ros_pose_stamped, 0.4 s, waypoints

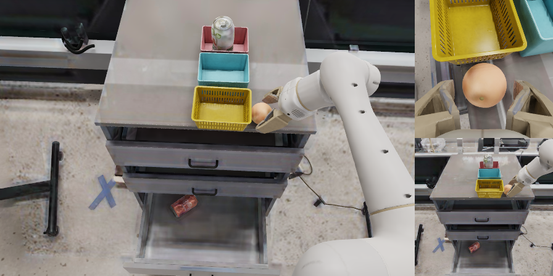R 659 -161 888, 20 55 -81, 97 -23 8, 79. Camera 144 -20 1627, 51 1 -86, 2 -100 0
pose: {position: {x: 0.6593, y: -0.1614, z: 0.8882}, orientation: {x: -0.739, y: -0.600, z: -0.262, w: 0.158}}
gripper: {position: 0.0795}

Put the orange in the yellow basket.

pose: {position: {x: 0.6610, y: -0.1521, z: 0.8823}, orientation: {x: -0.737, y: -0.602, z: -0.263, w: 0.160}}
gripper: {position: 0.0356}
